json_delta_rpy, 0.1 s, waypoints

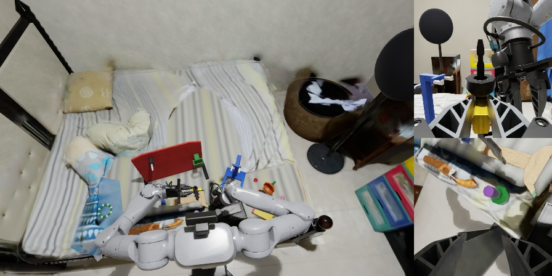R 217 -52 279, -5 48 -88, 49 -75 -44, 36. L 311 39 354, -1 -100 0, -100 1 0, 14. Camera -106 -20 1524, 55 -4 -84, -10 -99 -2

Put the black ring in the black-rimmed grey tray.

{"right": {"position": {"x": -0.5, "y": 1.1, "z": 1.2}, "rotation": {"roll": -2.3, "pitch": -15.1, "yaw": 29.0}}, "left": {"position": {"x": -0.7, "y": 0.0, "z": -0.2}, "rotation": {"roll": 0.1, "pitch": 0.1, "yaw": 0.0}, "grip": 0.00}}
